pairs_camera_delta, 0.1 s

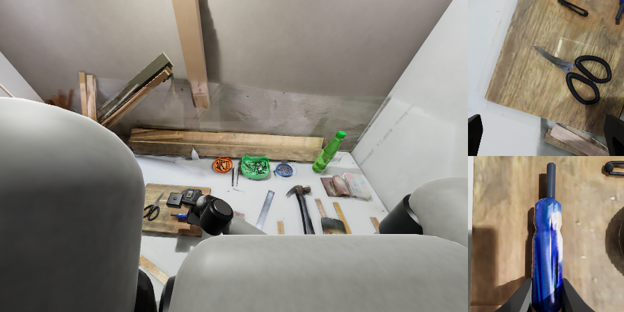R -151 223 572, -50 56 66, 10 -72 68, 18. L -363 81 537, 41 55 73, 25 70 -67, 83. Base. Camera 607, 0 -70 -72

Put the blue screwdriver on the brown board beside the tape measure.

R: position x=+1 y=+0 z=+1 rotation rx=+0.0 ry=+0.1 rz=+0.1 grip=-14 | L: position x=+0 y=+0 z=+0 grip=+1 | base forward=+0 left=+0 turn_left=+0.0
